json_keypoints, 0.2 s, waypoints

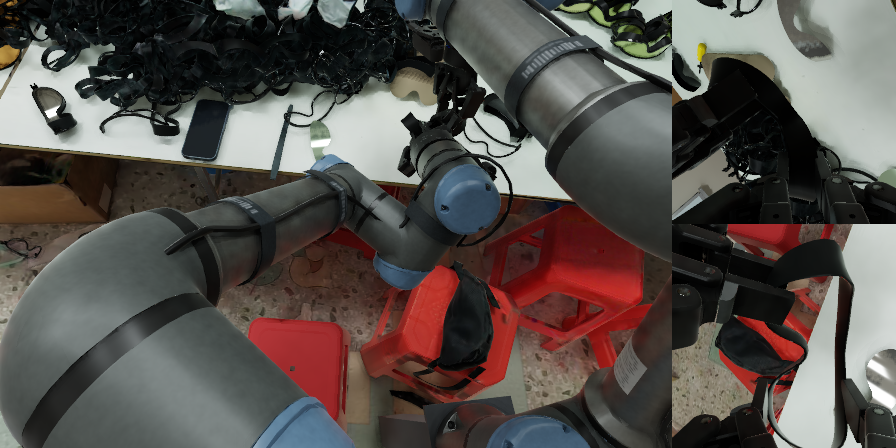R 575 -325 162, -41 5 -91, 90 16 -39, 51. L 544 -261 176, 79 -11 -60, -42 61 -67, 19. Camera 98 -20 776, 41 -10 -91, -10 -99 6
{"right": {"points": [623.5, -331.2, 271.2, 542.5, -331.2, 175.7, 606.8, -319.7, 147.7]}, "left": {"points": [449.2, -247.1, 247.9, 536.3, -249.0, 163.2, 552.5, -272.3, 189.2]}}

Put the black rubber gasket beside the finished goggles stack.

{"right": {"points": [623.5, -331.2, 270.9, 560.7, -328.0, 167.6, 588.7, -323.0, 155.3]}, "left": {"points": [449.1, -247.2, 247.8, 539.4, -253.4, 168.1, 549.5, -267.9, 184.2]}}
